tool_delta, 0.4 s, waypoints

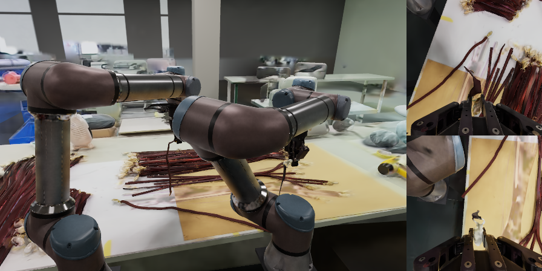R 353 451 927, 0 100 1, -29 -1 96, 21. L -114 423 1096, 0 100 0, -50 0 86, 21. Camera 705, 0 34 94, 100 0 0

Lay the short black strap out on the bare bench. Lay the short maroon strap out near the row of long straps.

R374482588500500503479 L358449604500500491479
